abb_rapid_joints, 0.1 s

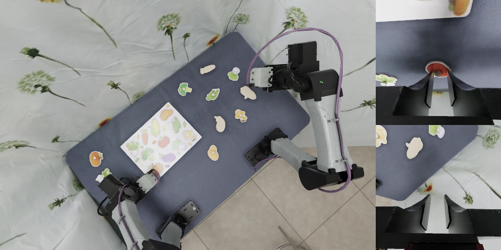R joints -28 67 74 -72 -4 -82, 211 -389 235, 40 -13 -91, 74 -54 40, 30. L joints 13 88 42 -45 0 100, 212 335 16, -2 -1 -100, -100 -5 2, 29. Camera 211 25 964, 9 -7 -99, -63 -78 0
T_ROB_R: MoveAbsJ [-28.0,67.0,73.7,-72.2,-3.9,-82.4], vmax, fine, tool0;
T_ROB_R: g_MoveTo 29.8;
T_ROB_L: MoveAbsJ [13.0,87.8,42.2,-45.5,0.2,100.5], vmax, fine, tool0;
T_ROB_L: g_MoveTo 29.4;

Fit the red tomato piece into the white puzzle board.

T_ROB_R: g_MoveTo 30.3;
T_ROB_L: MoveAbsJ [13.0,88.3,41.6,-43.3,0.0,100.9], vmax, fine, tool0;
T_ROB_L: g_MoveTo 24.5;
